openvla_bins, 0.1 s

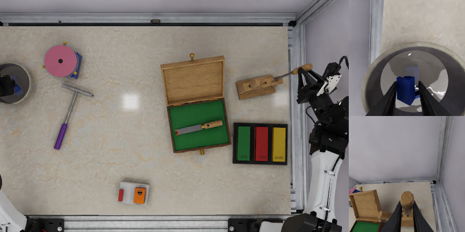R 389 -135 986, -31 -88 36, 92 -17 36, 20. L -603 -117 1186, -6 -26 97, 99 -16 1, 41. Camera 1230, 1 -5 -100

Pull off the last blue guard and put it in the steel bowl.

128 128 128 128 128 128 0 128 128 125 128 128 128 112
